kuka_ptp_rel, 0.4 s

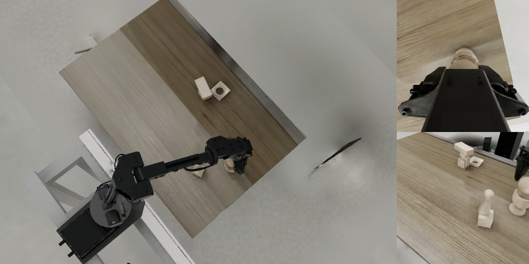R joints -21 17 3 1 70 0, 334 -125 85, 1 0 -100, -37 -93 -1, 42. Camera 95 -251 1396, 16 18 -97, 75 -66 0

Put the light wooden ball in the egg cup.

PTP_REL {A1 -0.49, A2 0.71, A3 1.28, A4 0.02, A5 -1.93, A6 -0.54}
GRIP(31.5)
